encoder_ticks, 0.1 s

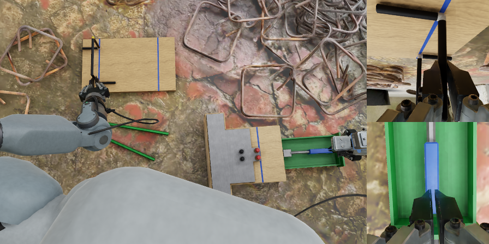R joints -11 30 -65 69 -2 16 -49, 364 -390 83, -9 21 -97, 92 38 0, 4. L joints 47 -34 53 -91 95 36 55, 355 413 70, 64 40 -65, -53 85 1, 8. Camera 108 20 1174, 18 6 -98, 31 -95 0
1921,2392,1312,2839,2022,2229,1489,4,2585,1666,2647,1014,3127,2453,2675,8

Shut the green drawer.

1936,2398,1313,2743,2001,2291,1489,3,2584,1667,2650,1014,3126,2456,2675,0
